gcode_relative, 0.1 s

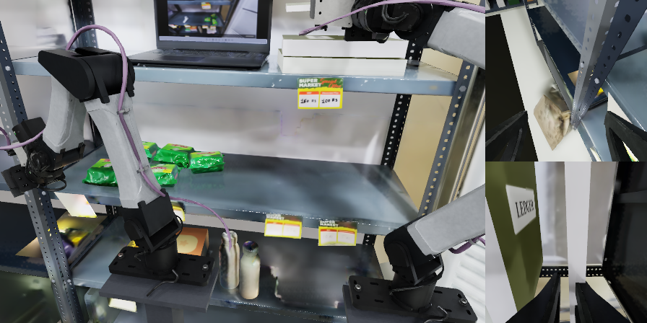R 289 -106 511, 99 10 5, -6 3 100, 11. L 178 669 91, 35 76 -54, 91 -42 0, 70. Camera -458 0 498, 90 14 -42, 16 -99 2

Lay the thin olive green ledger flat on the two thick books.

T1 G91 G1 X0.0 Y0.0 Z0.0 A-0.1 B0.2 C-0.1 S0.0
T2 G91 G1 X0.0 Y0.0 Z0.0 A0.0 B0.0 C0.0 S69.6
